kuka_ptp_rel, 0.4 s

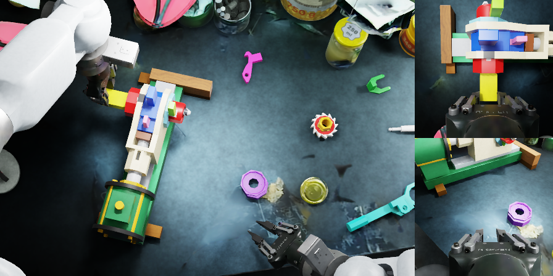R joints -46 21 -63 129 51 -6 38, 263 -110 46, 58 41 -70, 57 -82 -1, 25. L joints -28 -72 97 -59 -29 8 65, 588 125 127, -2 -1 -100, -89 45 2, 33. Camera 91 33 1278, 30 -7 -95, -23 -97 0

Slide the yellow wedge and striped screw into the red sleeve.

R: GRIP(24.5)
L: PTP_REL {A1 -0.06, A2 -0.63, A3 -0.25, A4 -0.86, A5 -0.26, A6 1.50, A7 -0.24}
L: GRIP(0.0)
